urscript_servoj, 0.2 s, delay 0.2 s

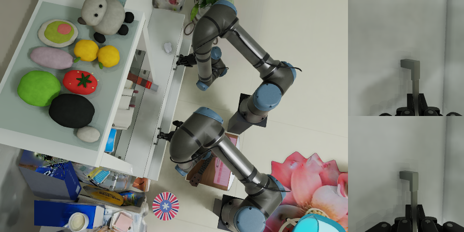R joints -116 -162 -121 56 110 71, 481 -564 188, 71 0 -70, -70 0 -71, 9. L joints -121 -161 -117 50 113 67, 481 -49 188, 71 1 -71, -71 0 -71, 9. Camera 331 201 1658, 6 -26 -96, -97 -23 0
servoj([-2.0324, -2.8353, -2.1050, 0.9693, 1.9219, 1.2322]) # right
rq_move(229) # right
servoj([-2.1125, -2.8140, -2.0494, 0.8647, 1.9785, 1.1657]) # left
rq_move(229) # left

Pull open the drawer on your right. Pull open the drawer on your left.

servoj([-2.0628, -2.8483, -2.1466, 1.0133, 1.9423, 1.2089]) # right
rq_move(255) # right
servoj([-2.1445, -2.8217, -2.0920, 0.9025, 1.9977, 1.1388]) # left
rq_move(255) # left
